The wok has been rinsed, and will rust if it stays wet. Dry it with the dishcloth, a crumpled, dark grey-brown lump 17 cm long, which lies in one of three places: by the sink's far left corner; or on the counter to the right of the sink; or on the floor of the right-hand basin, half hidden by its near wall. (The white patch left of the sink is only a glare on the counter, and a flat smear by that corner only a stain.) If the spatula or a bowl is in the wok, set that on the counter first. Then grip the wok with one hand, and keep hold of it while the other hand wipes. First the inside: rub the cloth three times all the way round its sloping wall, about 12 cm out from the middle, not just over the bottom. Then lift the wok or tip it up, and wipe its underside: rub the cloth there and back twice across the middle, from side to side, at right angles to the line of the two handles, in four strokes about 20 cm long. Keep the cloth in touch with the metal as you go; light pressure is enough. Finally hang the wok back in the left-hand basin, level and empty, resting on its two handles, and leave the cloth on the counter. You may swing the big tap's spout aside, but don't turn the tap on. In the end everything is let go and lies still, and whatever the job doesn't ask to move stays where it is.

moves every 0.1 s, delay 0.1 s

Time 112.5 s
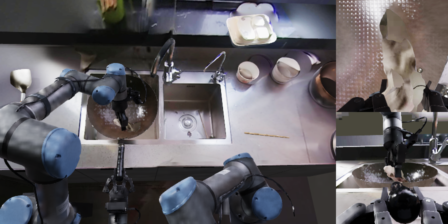C568 R473786292497499600600500503037 L471798343503585448542452423042

L497497497498501502490
L493494494495501506490
L488490490492501510490
L490492492493501508490
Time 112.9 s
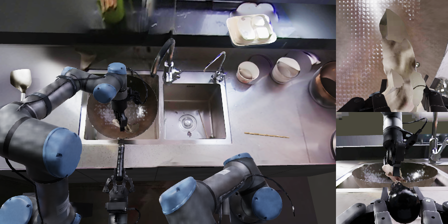C568 R473786292497499600600500503037 L468796341497582443545450426042

L496497496497500503490
hold
hold
hold
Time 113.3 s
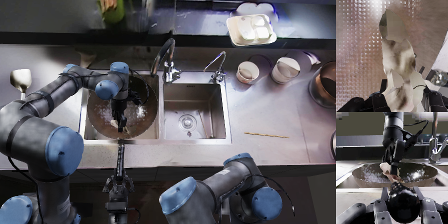C568 R473786292497499600600500503037 L467795340495580441546449427042

hold
L493494496495500507490
L486488491491499514490
L482485489490497521490
L483486490492496521490
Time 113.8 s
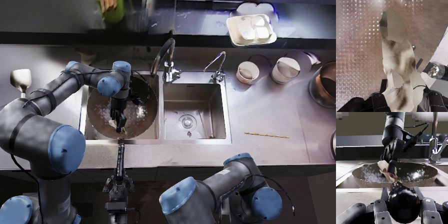C568 R473786292497499600600500503037 L463792337485574434554450432042

L486488493494495522490
L487489495495495521490
L490491496498493522490
L490492497499492522490
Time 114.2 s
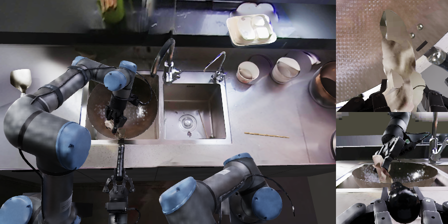C568 R473786292497499600600500503037 L458788335471563428570463439042

L492494498501491522490
L493495499502491521490
L495498500505491520490
L496500501507490520490
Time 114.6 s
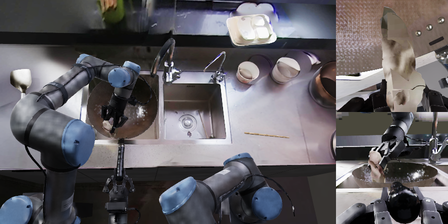C568 R473786292497499600600500503037 L456786335464557426584486448042

L496502502509490519490
L496503503510489518490
L496506504511489516490
L496507504513489515490
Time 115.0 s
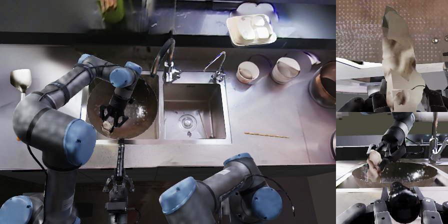C568 R473786292497499600600500503037 L455787336461557428591511460042

L496508506514489514490
L496508508516489513490
L496510511516489510490
L496510513517490509490
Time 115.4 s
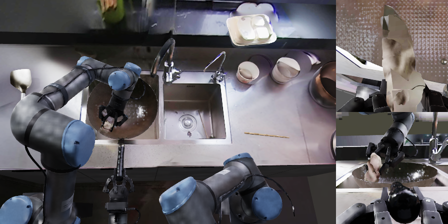C568 R473786292497499600600500503037 L453790338461564434592532476042

L497507510512493506490
L498506511511494504490
L498507511511495503490
L497508515514493503490
